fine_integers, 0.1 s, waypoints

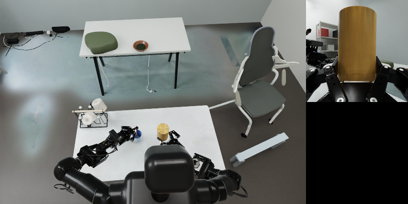R 354 -47 241, 63 70 34, 74 -67 0, 71. L 427 113 179, 60 -76 -25, -79 -62 0, 5. Camera -94 35 1308, 54 -3 -84, -6 -100 0
35426,-4695,24147,-13707,-6115,-19554,7097,42737,11251,17863,19229,-9312,14804,511

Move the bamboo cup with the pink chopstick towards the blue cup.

35385,-4653,24192,-13686,-6214,-19589,3012,42761,11282,17814,19212,-9328,14801,0
